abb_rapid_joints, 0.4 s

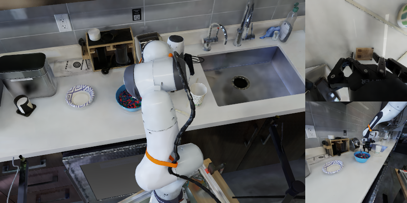R joints -1 26 -31 -117 21 139 -110, 511 -304 4, 0 1 -100, -90 43 0, 75. Camera -343 236 1197, 54 -27 -80, -45 -90 0
MoveAbsJ [-1.0,25.9,-30.6,-116.9,20.7,139.3,-110.1], vmax, fine, tool0;
g_MoveTo 74.6;

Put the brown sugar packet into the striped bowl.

MoveAbsJ [-0.9,26.2,-30.7,-117.4,20.6,140.1,-110.0], vmax, fine, tool0;
g_MoveTo 63.9;
